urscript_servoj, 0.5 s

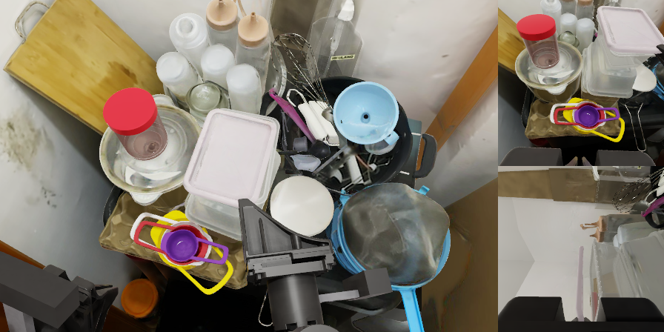R joints 41 77 24 61 18 89, 307 60 294, 91 40 12, 10 8 -99, 5. L joints 6 22 43 -52 9 6, 168 195 248, 86 -7 -51, -8 -100 0, 5. Camera 125 -6 729, 48 15 -86, 28 -96 -1
servoj([0.7231, 1.3425, 0.4112, 1.0579, 0.3144, 1.5596]) # right
rq_move(237) # right
servoj([0.1076, 0.3780, 0.7523, -0.9139, 0.1650, 0.0978]) # left
rq_move(237) # left

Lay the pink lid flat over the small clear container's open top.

servoj([0.6410, 1.3934, 0.3641, 1.1663, 0.1763, 1.6038]) # right
rq_move(255) # right
servoj([0.1076, 0.3768, 0.7509, -0.9138, 0.1650, 0.0978]) # left
rq_move(234) # left
